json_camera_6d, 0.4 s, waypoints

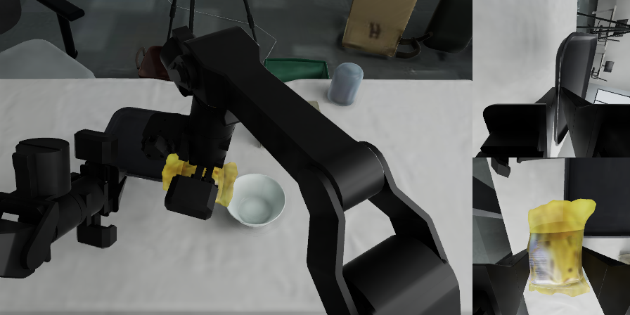R -57 36 550, -20 57 80, 19 -78 60, 55. L -201 32 612, 24 -28 93, 12 -94 -31, 5. Camera 629, 0 -63 -78
{"right": {"position": [-0.057, 0.036, 0.550], "rotation": [-0.961, -0.271, -0.048, 0.190, -0.779, 0.598], "gripper": 0.055}, "left": {"position": [-0.201, 0.032, 0.612], "rotation": [-0.964, -0.185, 0.192, 0.120, -0.943, -0.310], "gripper": 0.005}}

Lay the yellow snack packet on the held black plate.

{"right": {"position": [-0.056, 0.035, 0.547], "rotation": [-0.962, -0.267, -0.053, 0.184, -0.781, 0.597], "gripper": 0.053}, "left": {"position": [-0.145, 0.085, 0.570], "rotation": [-0.821, -0.427, 0.379, 0.297, -0.886, -0.355], "gripper": 0.000}}
